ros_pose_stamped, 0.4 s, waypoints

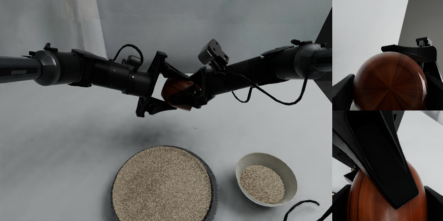R 442 -39 152, 18 88 -44, 94 -29 -20, 75. L 443 -31 152, 22 -88 -42, 23 -37 90, 75. Camera 12 -18 494, 73 2 -69, 1 -100 -2
right_pose: {position: {x: 0.4418, y: -0.0386, z: 0.1523}, orientation: {x: -0.712, y: -0.460, z: -0.370, w: 0.380}}
right_gripper: {position: 0.0754}
left_pose: {position: {x: 0.4430, y: -0.0309, z: 0.1524}, orientation: {x: 0.828, y: 0.157, z: 0.030, w: 0.538}}
left_gripper: {position: 0.0751}

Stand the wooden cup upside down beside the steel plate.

right_pose: {position: {x: 0.4413, y: -0.0379, z: 0.1517}, orientation: {x: -0.712, y: -0.460, z: -0.367, w: 0.383}}
right_gripper: {position: 0.0339}
left_pose: {position: {x: 0.4420, y: -0.0338, z: 0.1516}, orientation: {x: 0.828, y: 0.160, z: 0.027, w: 0.537}}
left_gripper: {position: 0.0348}
